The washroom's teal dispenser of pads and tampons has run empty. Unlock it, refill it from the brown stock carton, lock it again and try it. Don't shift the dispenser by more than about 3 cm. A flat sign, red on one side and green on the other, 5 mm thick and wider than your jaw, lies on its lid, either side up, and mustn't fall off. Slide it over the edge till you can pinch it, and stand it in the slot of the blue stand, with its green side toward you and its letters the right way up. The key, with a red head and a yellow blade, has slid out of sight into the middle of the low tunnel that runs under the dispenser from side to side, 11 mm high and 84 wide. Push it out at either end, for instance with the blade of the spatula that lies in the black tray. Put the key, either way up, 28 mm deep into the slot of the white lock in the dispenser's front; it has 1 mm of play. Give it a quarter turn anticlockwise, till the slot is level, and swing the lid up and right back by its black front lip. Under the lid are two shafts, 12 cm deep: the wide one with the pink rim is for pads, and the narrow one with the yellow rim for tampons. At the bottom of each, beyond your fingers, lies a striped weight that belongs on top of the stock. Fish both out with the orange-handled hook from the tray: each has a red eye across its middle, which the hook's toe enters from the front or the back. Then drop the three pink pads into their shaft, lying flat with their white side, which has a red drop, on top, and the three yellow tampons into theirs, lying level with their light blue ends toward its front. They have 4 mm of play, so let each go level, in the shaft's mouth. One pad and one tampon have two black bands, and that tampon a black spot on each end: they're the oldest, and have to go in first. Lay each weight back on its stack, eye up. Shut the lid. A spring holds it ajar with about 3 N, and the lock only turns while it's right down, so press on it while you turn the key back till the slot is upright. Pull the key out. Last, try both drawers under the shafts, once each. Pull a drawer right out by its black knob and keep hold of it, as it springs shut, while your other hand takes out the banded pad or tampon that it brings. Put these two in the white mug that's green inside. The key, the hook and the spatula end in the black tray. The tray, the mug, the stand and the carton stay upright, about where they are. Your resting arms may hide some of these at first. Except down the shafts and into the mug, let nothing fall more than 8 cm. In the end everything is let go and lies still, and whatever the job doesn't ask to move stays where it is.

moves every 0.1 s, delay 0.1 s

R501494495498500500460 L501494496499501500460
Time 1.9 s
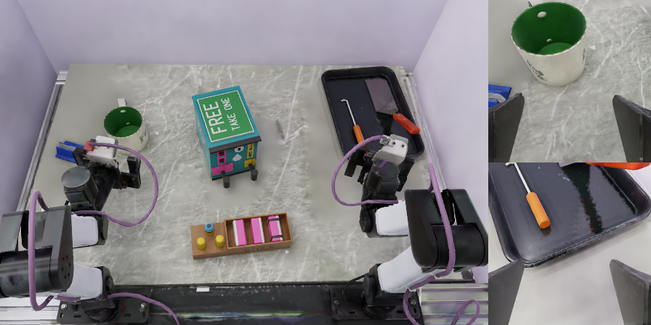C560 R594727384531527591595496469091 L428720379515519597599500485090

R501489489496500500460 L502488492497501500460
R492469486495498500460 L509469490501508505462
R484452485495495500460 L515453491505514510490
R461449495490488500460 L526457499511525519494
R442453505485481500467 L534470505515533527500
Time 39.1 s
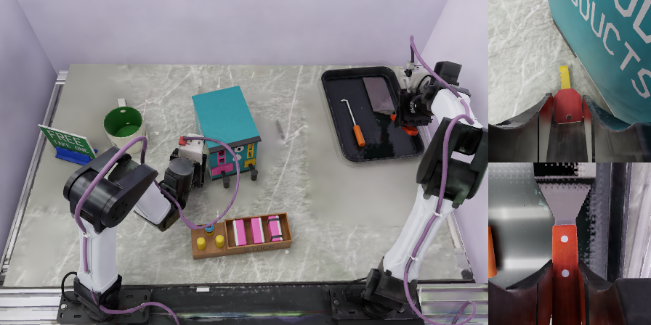C560 R618731417491584554599503512023 L473741389517535592598500482029

R499500497 L500504498
R499500497 L500503498
R499500497 L500504498
R499500497 L500503498
R499500497 L500503498
R499500497 L500503498
R499500497 L500504498
R499500497 L500503498
R499500497 L500504498
R499500497 L500503498
R499500497 L500503498
R499500498 L500503498
R500500498 L500504498
L500503498
R500500498 L500504498
L500503498
L500504498
L500503498
L500503498
L500504498
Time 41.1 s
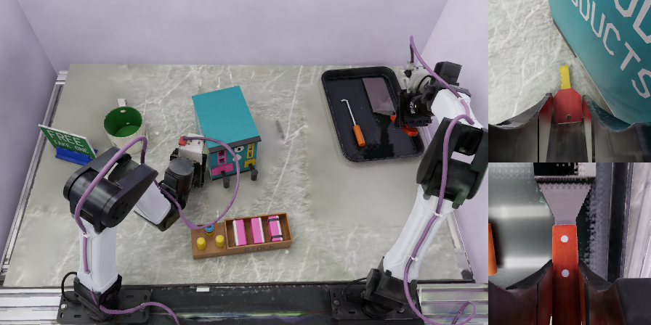C560 R617731417491584553599503512023 L473741389517535592598500482029

L500503498498501501514
L500503498498500501509
L500503498498501501509
L499503497
L500503497498501502462
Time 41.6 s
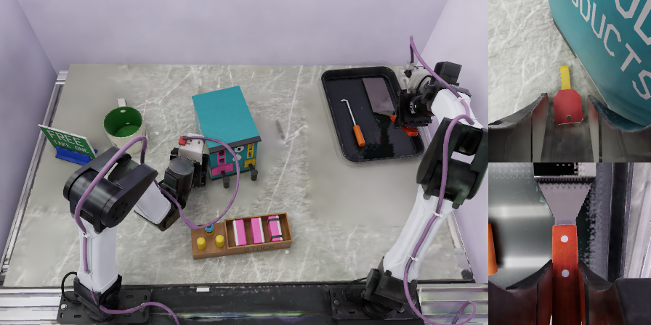C560 R617731417491584553599503512023 L473741389517535592598500482039

L500503497498501502462
L501503496498501501473
L500503496498501501473
L500503496498501501473
L500503496
L501503496
L501503496
L501503496
L500503496
L500503496
L500503496
L501503496
L501503496
R500500500500500500539 L500502493
R501500500500500500539 L500501490498500501490
R501498500501500500537 L498494483
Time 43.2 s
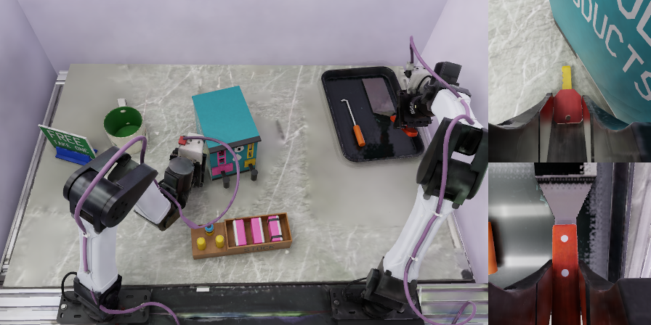C560 R617731416491585552599504512041 L473741389516535592598500482028

R502495505 L496487477498499502490
R501484505504500500500 L493479470495495501490
R501473503504500500500 L492471470494490498490
R501454501510499501500 L486470474490478494490
R502434503518499501500 L480475476485467490490
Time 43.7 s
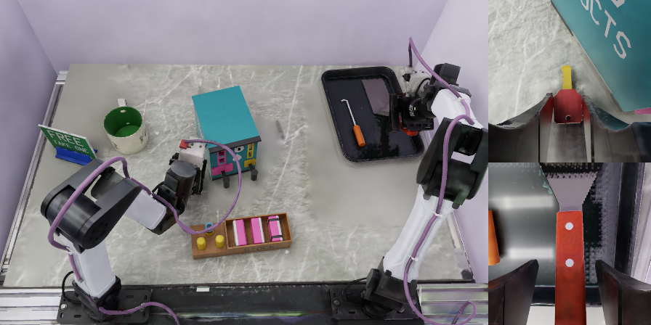C560 R616731412490587547599506511061 L473737380515543589598502482028

R496421498524496501484 L474486479482456491490
R487420489525493503484 L470492480482448492490
R464433484522485504488 L466496479488443497490
R445444485519477503500 L461498478495441502490
R430458483517471503500 L458503480506442509490
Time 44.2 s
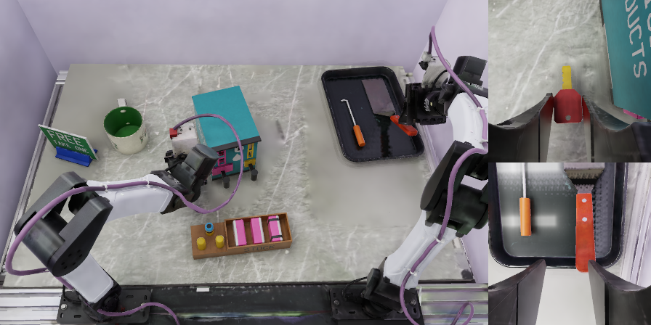C560 R612707404486577562599505516046 L470730375482561577596494528028

R419467481516467503500 L456502483515445515490
R413479478516465503500 L461503487521456518490
R414486478516465503500 L467502493524466519490
R422497480515469503500 L476502497522479514490
R431502485515472503500 L484503500517489510490
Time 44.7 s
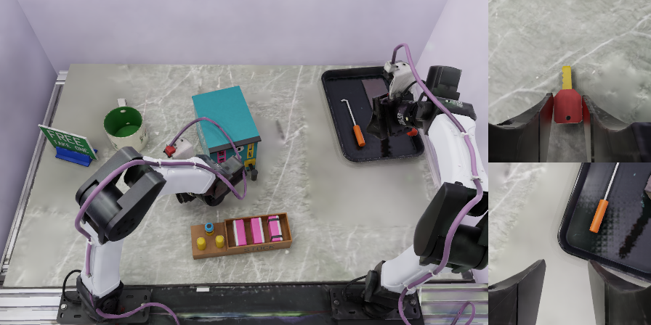C560 R583699392461569561587505550046 L461739369436552556568505573028

R452503493513480503500 L491499504515495505490
R470500501511486503500 L495500505511498503490
R485493510511492502500 L497500505509500503490
R491490513511494502500 L497500503507500503490
R491490512510495502500 L498500503506500502490
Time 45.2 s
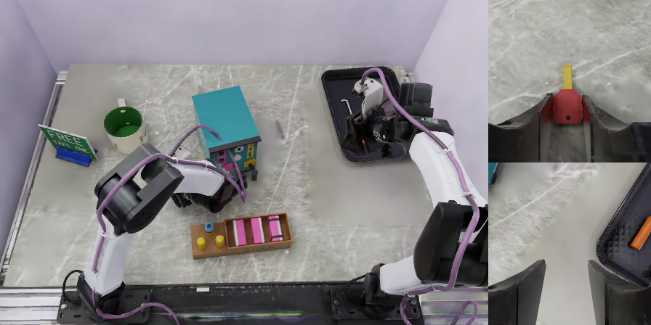C560 R570704385450567555576505564046 L458740369429543555562503578028

R491489512509495502500 L499500502506500501490
R492490511509495502500 L499500502505500501490
R492490511509495502500 L499499502505501501490
R493491510508496502500 L499499502505501501490
R495493508506497501500 L499500502504501501490
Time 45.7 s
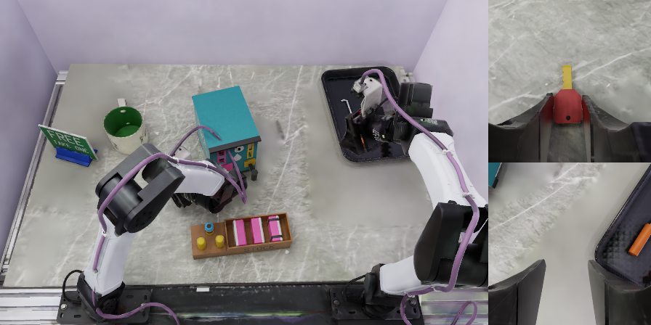C560 R569703386448564556575503566046 L458741369428542556562502578028

R497495506504498501500 L499500502504501501490
R499497504
R501499502
hold
hold
